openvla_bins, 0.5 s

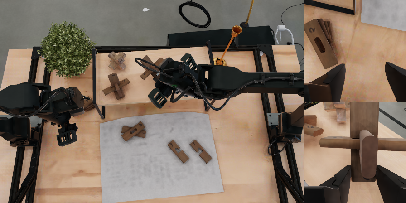R 23 -78 799, -55 -24 80, 65 -73 23, 28. L -265 65 843, 18 28 94, 31 89 -33, 45. Camera 926, 1 -35 -94

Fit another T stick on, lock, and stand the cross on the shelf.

122 112 140 137 121 142 0 113 118 140 127 114 104 148
